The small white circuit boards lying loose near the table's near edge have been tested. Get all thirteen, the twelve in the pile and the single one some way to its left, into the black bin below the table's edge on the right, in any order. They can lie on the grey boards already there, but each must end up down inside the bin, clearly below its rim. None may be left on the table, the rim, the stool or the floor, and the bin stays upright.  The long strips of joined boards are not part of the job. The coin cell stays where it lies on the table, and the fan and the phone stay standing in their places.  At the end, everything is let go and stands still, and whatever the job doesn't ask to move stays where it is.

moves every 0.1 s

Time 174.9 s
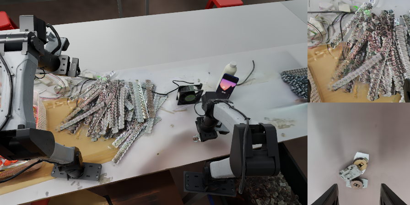C555 R560702346497600501514501401045 L421632379503587549600502491098

R491495499499504499500
R492495498499503499500
R493495498
R492495499
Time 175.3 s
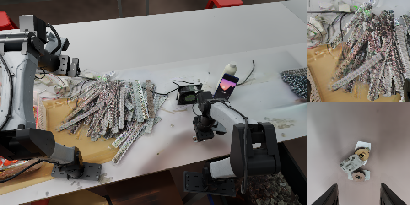C555 R557702346497600500512501401045 L421632379503587549600502491098

R494495499
R496495499
R498495499
R499495499
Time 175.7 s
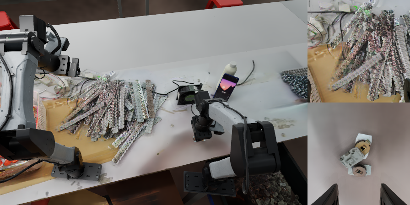C555 R555702346497600500511501401045 L421632379503587549600502491098

R501495499
R501495499
R501495499
R502495499
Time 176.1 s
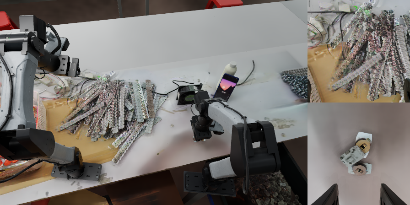C555 R555702346497600500511501401045 L421632379503587549600502491098

R502496499
R503497498
R503498498
R502499499
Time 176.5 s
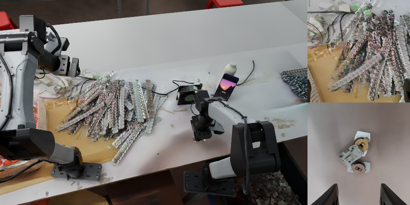C555 R555701346497600499511500401045 L421632379503587549600502491098

R502499500
hold
hold
hold
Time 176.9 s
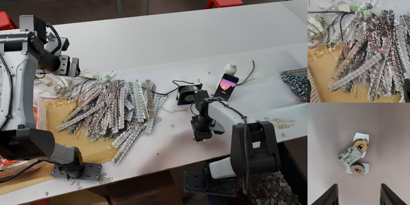C555 R555701346498600499511499401045 L421632379503587549600502491098

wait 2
R500508502
R500517502501499500500
R500523502
R500527499
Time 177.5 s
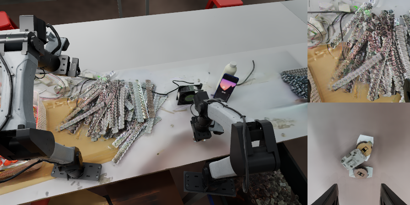C555 R555704346498600500511500401045 L421632379503587549600502491098

R500520499
R500513500
R500509500
R500509498
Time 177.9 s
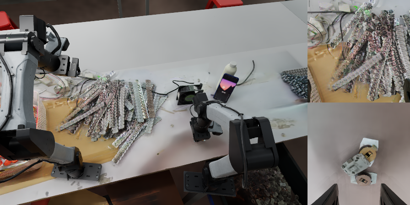C555 R555706347498600502511502401045 L421632379503587549600502491098

R501509496
R501509495
R501511495
R500511497
